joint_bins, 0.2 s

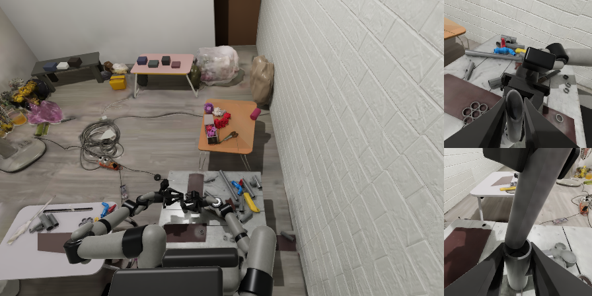R joints 9 6 -25 -95 -10 -2 -70, 384 160 74, -9 98 -17, 100 9 0, 30. L joints -32 76 -58 -102 56 -17 -51, 398 165 162, 20 -92 -33, -94 -28 20, 21. Camera -119 -55 1183, 63 0 -77, -2 -100 -1

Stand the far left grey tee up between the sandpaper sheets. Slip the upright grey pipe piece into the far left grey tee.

128 128 128 128 128 128 128 55 129 126 129 129 127 128 128 28
